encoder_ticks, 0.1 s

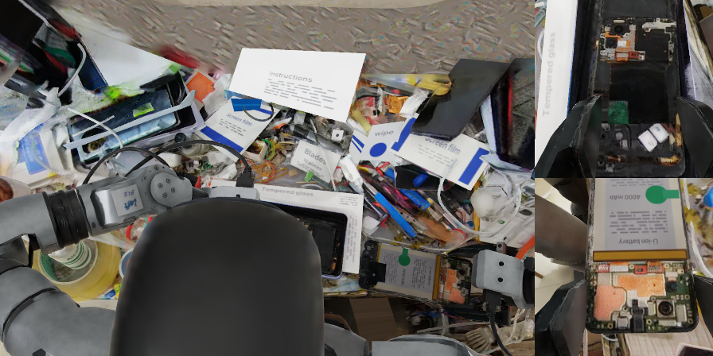R joints 2 -66 22 42 34 -51 74, 136 -277 7, 15 70 -70, 98 -17 4, 71. L joints -59 63 -74 -22 -40 21 -34, 192 9 34, -11 -72 -69, -99 14 1, 53. Camera 9 -14 758, 35 1 -94, 3 -100 0
2076,1301,2299,2523,2434,1467,2894,71,1380,2770,1205,1802,1598,2286,1666,53

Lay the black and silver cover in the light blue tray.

2076,1301,2299,2523,2434,1467,2894,30,1366,2787,1216,1779,1579,2302,1660,54
